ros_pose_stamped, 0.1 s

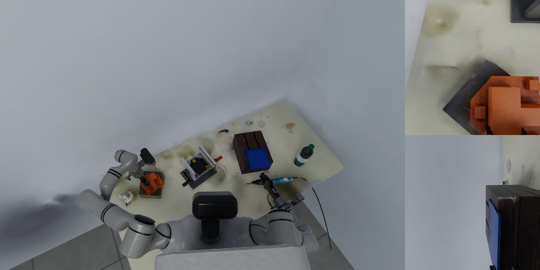R 338 -324 108, 92 40 1, 1 1 -100, 26. L 336 319 91, 5 -7 -100, -81 -59 0, 37. Camera -146 48 1287, 54 -4 -84, -4 -100 2
right_pose: {position: {x: 0.3375, y: -0.3237, z: 0.1076}, orientation: {x: -0.589, y: 0.386, z: -0.387, w: 0.596}}
right_gripper: {position: 0.0259}
left_pose: {position: {x: 0.3361, y: 0.3188, z: 0.0906}, orientation: {x: 0.889, y: -0.455, z: 0.041, w: 0.020}}
left_gripper: {position: 0.0369}

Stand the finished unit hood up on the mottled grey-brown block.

right_pose: {position: {x: 0.3374, y: -0.3239, z: 0.1075}, orientation: {x: -0.589, y: 0.385, z: -0.387, w: 0.596}}
right_gripper: {position: 0.0256}
left_pose: {position: {x: 0.3355, y: 0.3187, z: 0.0870}, orientation: {x: 0.889, y: -0.455, z: 0.041, w: 0.021}}
left_gripper: {position: 0.0000}
